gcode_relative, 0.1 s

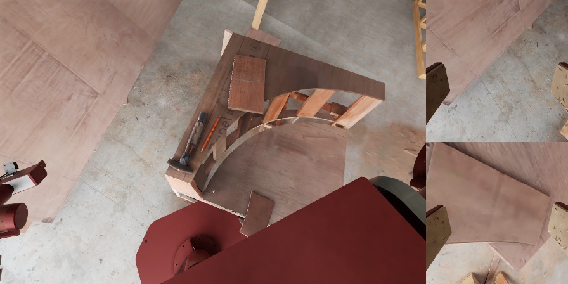R -54 -463 -155, 26 -37 -89, 13 -90 41, 72. L 566 397 -29, 67 0 -74, 1 -100 1, 74. Base. Head -25 68. Camera 170 -36 693, 32 -24 -92, -41 -91 9

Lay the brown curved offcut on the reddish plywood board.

T1 G91 G1 X-13.3 Y28.9 Z-8.1 A-1.1 B1.1 C3.3 S72.8
T2 G91 G1 X0.3 Y-0.4 Z0.1
M100 (base) 0.3 0.2 -0.1
